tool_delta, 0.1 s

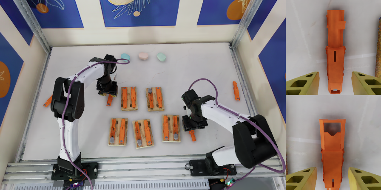R 223 935 368, 1 100 1, 99 -1 16, 36. L -191 920 552, 1 100 -1, 99 -1 -11, 36. Camera 954, -1 86 51, 100 2 0

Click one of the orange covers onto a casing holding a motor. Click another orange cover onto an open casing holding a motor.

R500500500500500500501 L503500509500502500501
